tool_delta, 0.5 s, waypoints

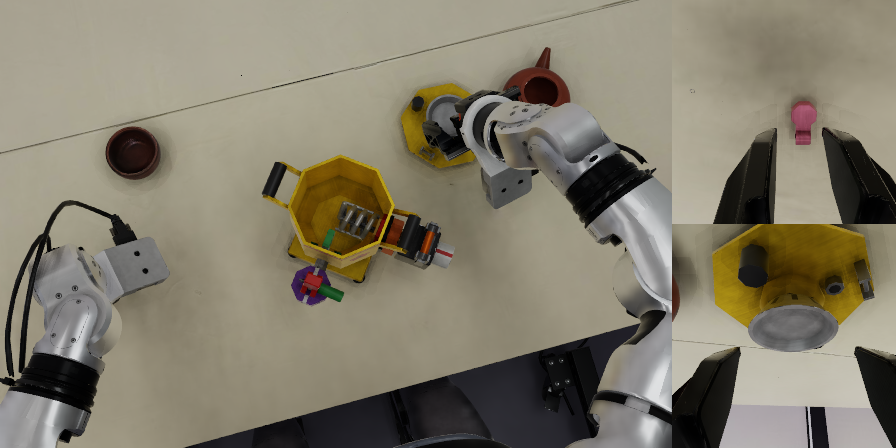R 137 771 296, -24 87 44, -88 0 -47, 66. L -269 799 80, -13 99 -3, 47 3 -88, 25. Camera 833, 0 98 21, 100 0 0

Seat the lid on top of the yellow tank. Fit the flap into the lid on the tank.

R503498521501501501501 L500504522498500500499
